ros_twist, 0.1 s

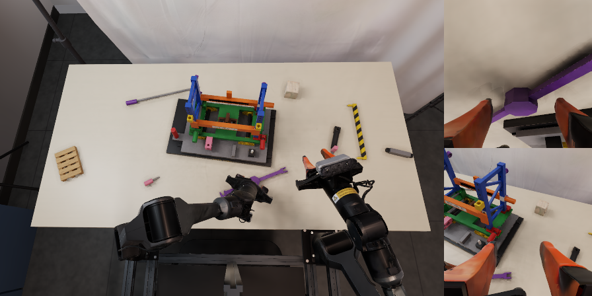R 219 -229 289, 83 23 -50, 29 -96 4, 50. L 199 -78 28, 44 -21 -87, 45 89 1, 65. Camera 2 -3 980, 33 3 -94, 2 -100 -3

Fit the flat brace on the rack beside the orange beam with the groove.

right_twist: {linear: {x: 0.000, y: 0.000, z: 0.000}, angular: {x: 0.00, y: 0.00, z: 0.00}}
right_gripper: {position: 0.050}
left_twist: {linear: {x: 0.008, y: 0.004, z: -0.040}, angular: {x: 0.11, y: -0.02, z: -0.09}}
left_gripper: {position: 0.066}
